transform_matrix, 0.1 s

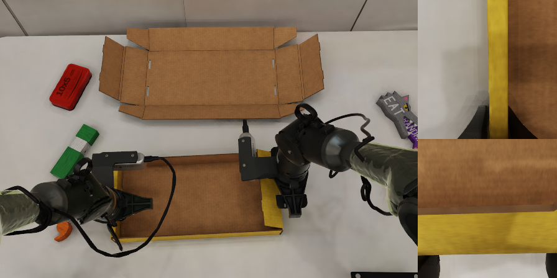R 244 -143 42, -3 -3 -100, 100 5 -3, 70. L 202 192 20, 16 3 -99, 5 -100 -2, 8. Camera -9 -11 857, 40 2 -92, 0 -100 -2
right matrix: -0.046 0.999 -0.028 0.244 0.999 0.045 -0.029 -0.143 -0.027 -0.029 -0.999 0.042; gripper: 0.070
left matrix: 0.986 0.052 0.160 0.202 0.047 -0.998 0.032 0.192 0.161 -0.024 -0.987 0.020; gripper: 0.008

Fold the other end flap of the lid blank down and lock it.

right matrix: -0.061 0.997 -0.051 0.248 0.998 0.060 -0.016 -0.139 -0.013 -0.052 -0.999 0.047
left matrix: 0.988 0.040 0.147 0.201 0.038 -0.999 0.018 0.186 0.147 -0.013 -0.989 0.013; gripper: 0.000
